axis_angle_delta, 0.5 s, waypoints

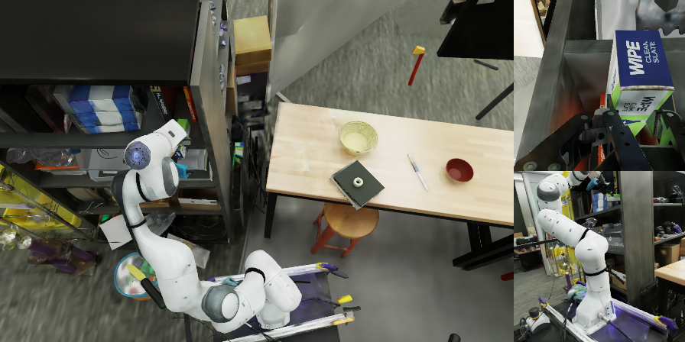R 485 255 581, 61 -20 -77, 27 96 -4, 29. Camera -170 107 1564, 44 -9 -89, -17 -98 1

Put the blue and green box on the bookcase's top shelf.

position: 7.6 0.5 -0.9; rotation: 0.49 -0.14 0.86 3.7; gripper: 0.0
